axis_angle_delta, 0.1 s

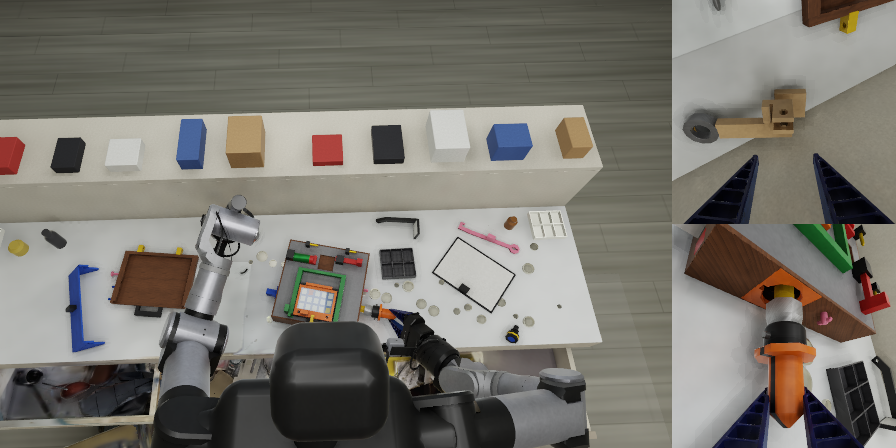R 312 -204 35, 66 55 -51, 68 -15 72, 26. L 563 275 128, 34 31 -89, 22 89 40, 46. Camera -1 -26 1341, 42 -2 -91, -4 -100 1

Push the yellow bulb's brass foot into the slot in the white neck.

right position: 0.1 0.4 -0.2; gripper: 0.0
left position: 0.0 0.0 0.0; rotation: 0.84 0.20 0.51 0.1; gripper: 4.7
